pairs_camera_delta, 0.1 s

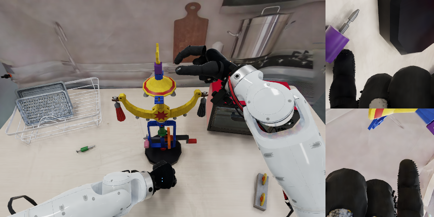R 43 -113 476, -100 2 -1, 2 66 -75, 31, tips -9 -134 194, -1 -177 190, -4 -127 90, 6 -125 86, 10 -127 69. L 6 278 684, -10 51 86, 85 -41 34, 23, tips -23 143 189, -19 168 181, -11 134 94, -1 132 80, 10 126 67. Camera 697, -3 -69 -72

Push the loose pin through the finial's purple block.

R: position x=+0 y=+0 z=+0 rotation rx=+0.0 ry=+0.0 rz=+0.1 grip=+2 thumb thumb_x=+0 thumb_y=+0 thumb_z=+0 index index_x=+0 index_y=+0 index_z=+0 middle middle_x=+0 middle_y=+0 middle_z=+0 ring ring_x=+0 ring_y=+0 ring_z=+0 | L: position x=-1 y=+1 z=+1 rotation rx=+0.0 ry=-0.1 rz=+0.1 grip=-23 thumb thumb_x=+5 thumb_y=+5 thumb_z=-2 index index_x=+3 index_y=-5 index_z=-3 ring ring_x=+0 ring_y=+0 ring_z=+0
